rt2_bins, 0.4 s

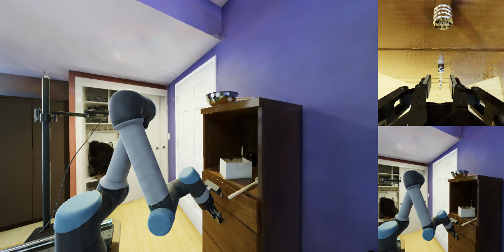R 523 -101 50, 54 0 -84, 0 -100 1, 30. Camera 120 -539 497, 50 87 0, 87 -50 0

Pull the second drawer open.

0 136 127 116 128 128 128 165
